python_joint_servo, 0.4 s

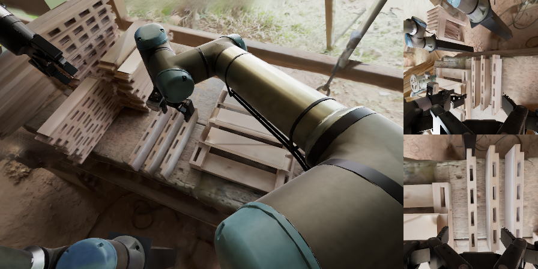R joints 125 -62 76 -104 -91 52, 481 191 192, 0 0 -100, 27 96 0, 88. L joints 109 -81 74 -60 -122 40, 438 451 398, -15 -60 -79, 19 76 -62, 87. Camera 78 -7 763, 50 14 -86, 15 -99 -7
right.servo_j([2.175, -1.085, 1.321, -1.811, -1.582, 0.899])
right.gripper.move(0.088)
left.servo_j([1.906, -1.409, 1.284, -1.047, -2.126, 0.705])
left.gripper.move(0.087)

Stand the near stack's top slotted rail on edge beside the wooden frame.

finish()
